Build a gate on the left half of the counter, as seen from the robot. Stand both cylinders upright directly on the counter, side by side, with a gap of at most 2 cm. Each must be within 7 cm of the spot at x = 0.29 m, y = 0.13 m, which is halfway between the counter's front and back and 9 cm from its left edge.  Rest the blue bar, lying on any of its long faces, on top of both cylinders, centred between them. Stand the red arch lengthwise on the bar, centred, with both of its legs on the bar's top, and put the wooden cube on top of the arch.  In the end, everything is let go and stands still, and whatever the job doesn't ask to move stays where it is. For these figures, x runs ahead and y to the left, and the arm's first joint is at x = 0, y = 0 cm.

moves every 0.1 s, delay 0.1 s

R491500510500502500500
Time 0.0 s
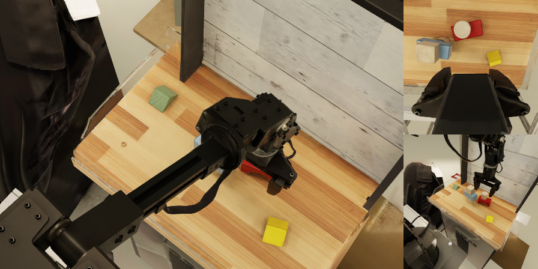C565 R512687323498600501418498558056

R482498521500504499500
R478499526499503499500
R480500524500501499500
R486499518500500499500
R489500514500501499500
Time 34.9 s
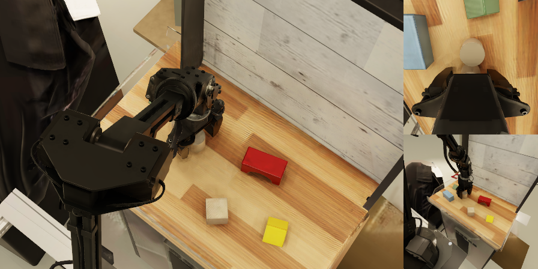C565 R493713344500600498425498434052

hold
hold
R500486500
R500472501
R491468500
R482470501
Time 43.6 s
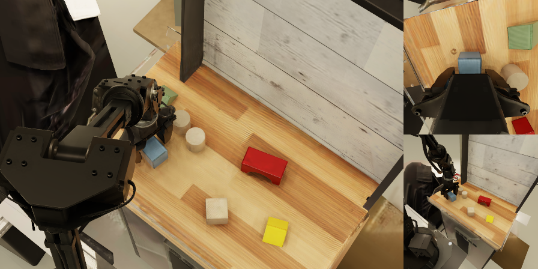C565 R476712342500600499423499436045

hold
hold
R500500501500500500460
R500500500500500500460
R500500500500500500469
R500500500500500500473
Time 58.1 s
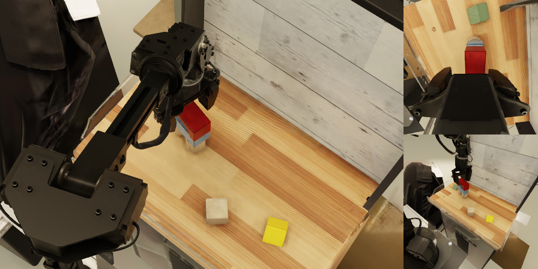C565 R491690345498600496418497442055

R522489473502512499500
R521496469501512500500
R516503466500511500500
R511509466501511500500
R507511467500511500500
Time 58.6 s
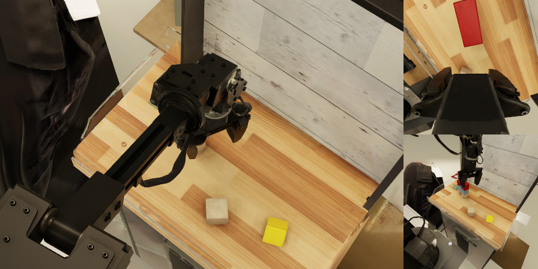C565 R499687331499600498408498460055

R505517472500512500500
R503521477501512500500
R501518482500511500500
R500515488500510500500
R501514494501510500500
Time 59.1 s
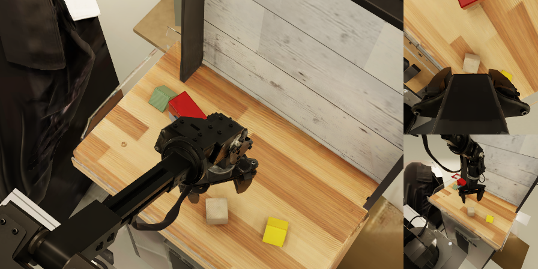C565 R500696319499600498403499476055

R500514495500509501500
R501511496500507501500
R500507496500505501500
R500506498500505501500
R500507499500507501500
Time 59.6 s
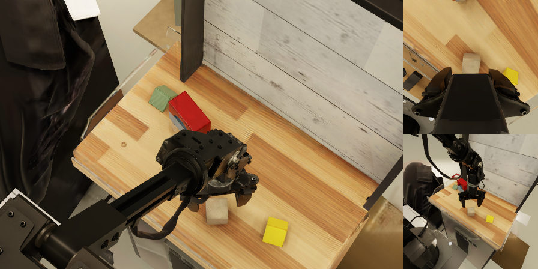C565 R501701318500600499401500486055

R500508498500507501500
R500508498500507501500
R500508499500507501500
R499506498500505501500
R500503499500503501500
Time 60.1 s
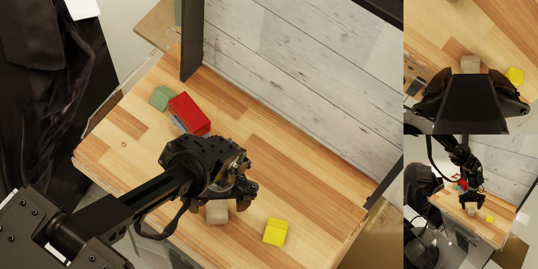C565 R501704317500600499400500495055

hold
hold
hold
hold
hold
hold
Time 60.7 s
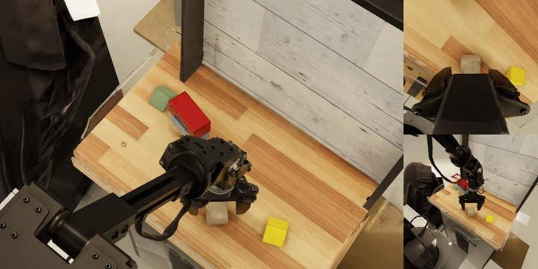C565 R501705317500600498400500496055

R500506500
R500511500
R499512499
R498511498499499501500
R499510498
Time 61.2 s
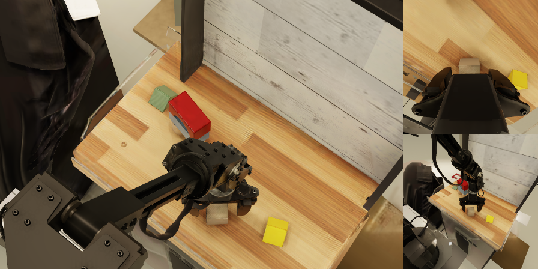C565 R501708317500600499400500497055

R499508499
R499508499
R499508499499498500500
R499506498
R498503498
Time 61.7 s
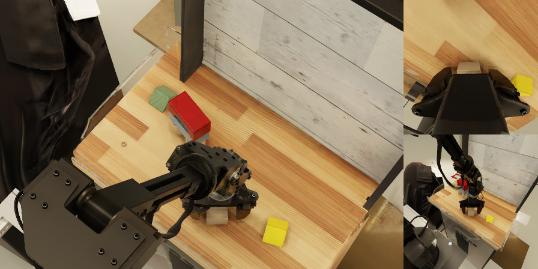C565 R501712317500600499400500498055

R499501499
hold
hold
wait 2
R499501500500499500460
R500501500500500500460
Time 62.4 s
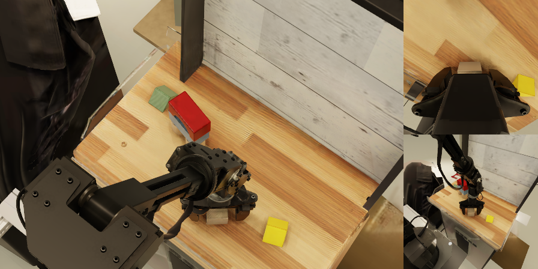C565 R501713317499600499400499497048

R500500499500500500460
R500500500500500500471
R500500500500500500471
R500500500500500500471
R500490501
R500481500
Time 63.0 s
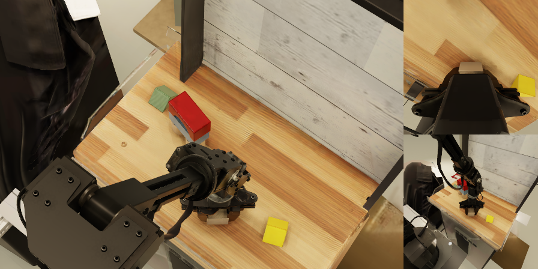C565 R501713317499600498400499497029

R500466503501495500490
R500456505502489499490
R500449515503487498490
R498448521502487498490
R493455533502486498490
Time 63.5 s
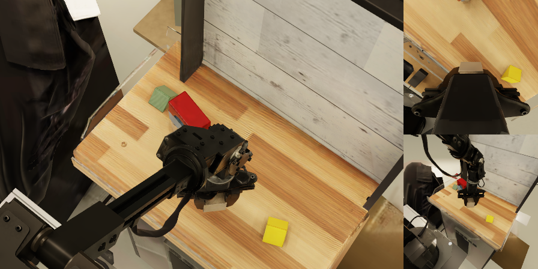C565 R499696318496600496401496484029

R490463541502486498490
R488477541501486498490
R488488538501487499490
R491495526500491499490
R492498523500491499490
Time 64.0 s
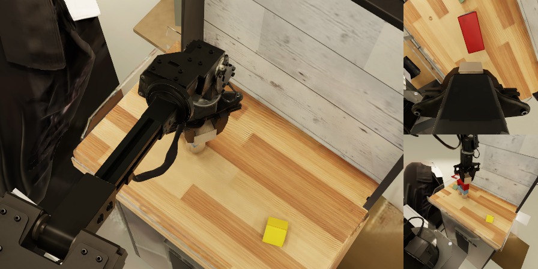C565 R495683336499600499407499463029

R493499522499490500490
R494500519499491500490
R496504514500491499490
R497506512500491499490
R497505510500492499490
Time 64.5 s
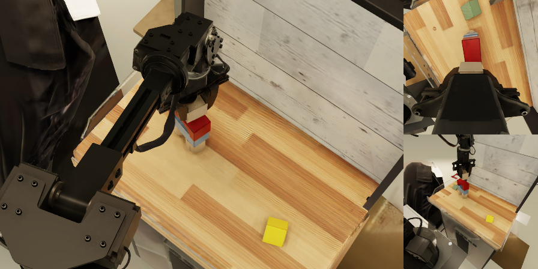C565 R492684344498600498414497449029

R499503508501494499490
R500503505
R501504503
R501505502
R500506502
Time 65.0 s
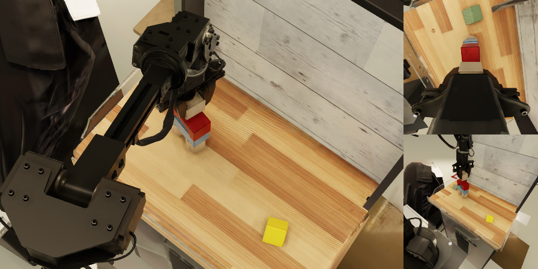C565 R492687346499600499417498444029

R500506501
R499504500
hold
hold
hold
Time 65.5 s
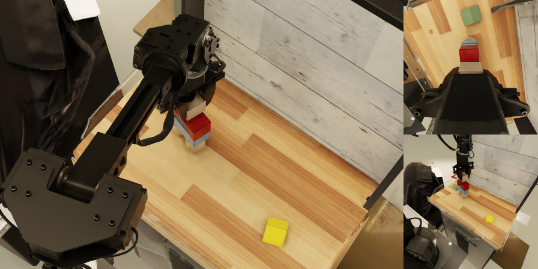C565 R492688347499600499418499443029

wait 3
R500502500
R499506500
R499508499499499500490
R500507499
R499504500
hold
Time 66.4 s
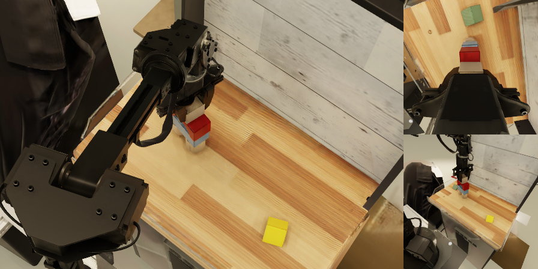C565 R492691347499600499418499443029

hold
hold
R499500500500499500527
R499499500500499500527
R500499500500500500522
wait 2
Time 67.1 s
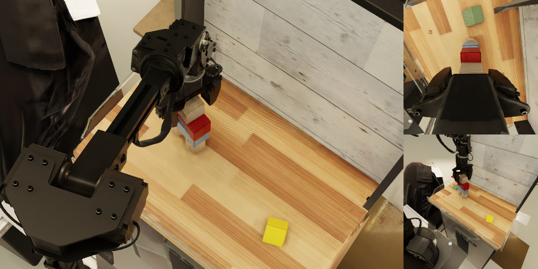C565 R491691347500600498418499442055

hold
R501482500
R501466500
R500462498
R499464496503500499500
R496472486
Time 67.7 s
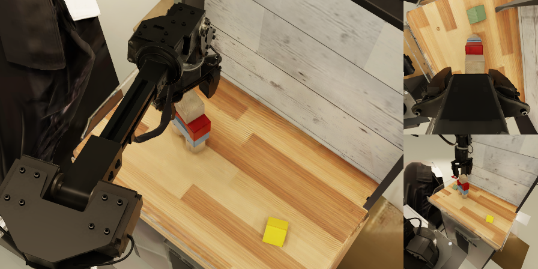C565 R490682345498600496419496442055

R493476479
R496485485
R499494494
R500498498
hold
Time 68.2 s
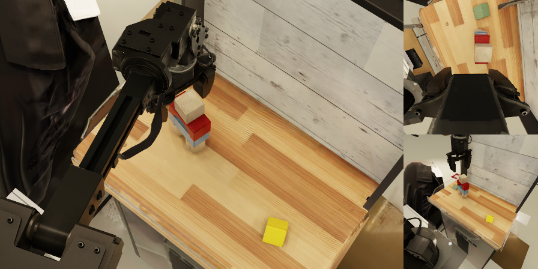C565 R489674341499600499419499442055

hold
hold
hold
hold
hold
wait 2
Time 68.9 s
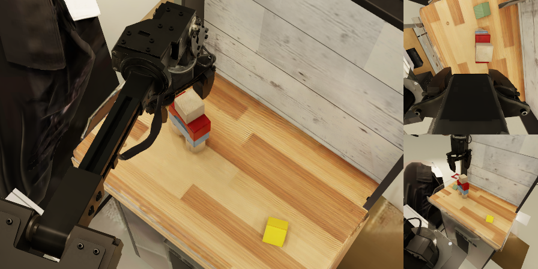C565 R489674340500600499419499442055

hold
hold
hold
hold
hold
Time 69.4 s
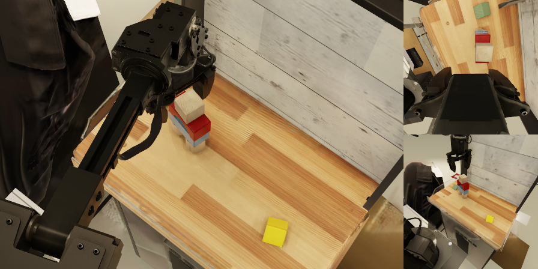C565 R489674340500600499419499442055

done
